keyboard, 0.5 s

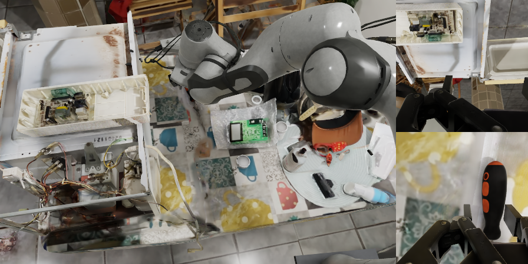R -9 843 623, -9 97 23, 95 2 31, 47. L -416 322 251, -3 87 49, -100 2 -9, 89. Camera 904, 4 89 45, 100 -4 0

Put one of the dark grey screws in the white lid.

R> d4 f3 s62 k5 e4 l1 x7
